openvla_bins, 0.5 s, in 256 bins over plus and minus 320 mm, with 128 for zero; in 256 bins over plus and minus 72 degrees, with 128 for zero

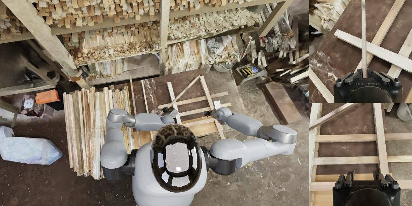R 407 70 1493, -5 -1 100, 98 -18 5, 48. L 106 43 1562, 8 -29 95, 66 73 16, 12. Camera 1579, -1 -33 -94

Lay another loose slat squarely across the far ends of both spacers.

128 128 128 128 128 128 120 166 108 135 147 134 177 0
